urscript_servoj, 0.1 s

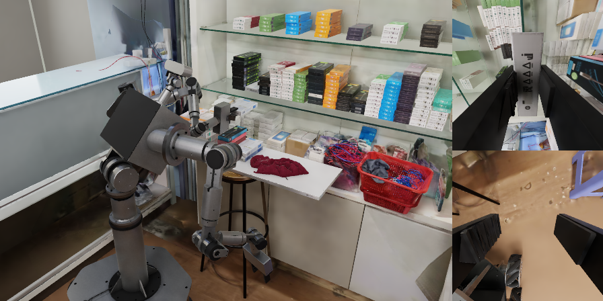R joints 119 -89 -60 -79 12 52 -10, 491 -394 -365, 26 3 -97, 2 -100 -2, 72. L joints -60 93 36 -100 -51 125 -48, 710 104 247, 94 35 -4, -6 4 -100, 23. Base. Camera -417 -1339 928, 53 72 -44, 80 -60 0
servoj([2.0732, -1.5594, -1.0417, -1.3776, 0.2071, 0.9135, -0.1726]) # right
rq_move(1) # right
servoj([-1.0439, 1.6306, 0.6299, -1.7406, -0.8832, 2.1778, -0.8295]) # left
rq_move(173) # left
set_base([0.000, 0.000, 0.0000])

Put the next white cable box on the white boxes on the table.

servoj([-0.9766, 1.7613, 0.7267, -1.5682, -0.9354, 2.0739, -0.8632]) # left
rq_move(190) # left
